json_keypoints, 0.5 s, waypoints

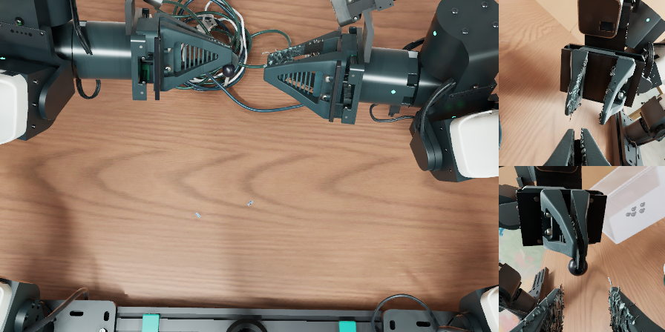R 267 -25 186, 12 99 -4, 81 -12 -57, 29. L 276 34 198, 7 -99 -15, -75 -15 64, 6. Camera -8 -9 685, 32 2 -95, 3 -100 -1
{"right": {"points": [252.1, -143.8, 190.4, 247.1, -21.8, 200.1, 287.1, -27.9, 172.2]}, "left": {"points": [267.5, 152.6, 215.8, 266.0, 32.4, 205.9, 285.5, 36.3, 189.3]}}

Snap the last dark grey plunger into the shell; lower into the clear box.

{"right": {"points": [263.6, -201.1, 179.9, 282.6, -80.4, 189.5, 320.5, -94.3, 160.7]}, "left": {"points": [270.4, 217.2, 262.9, 325.0, 118.0, 221.9, 336.6, 130.6, 211.7]}}
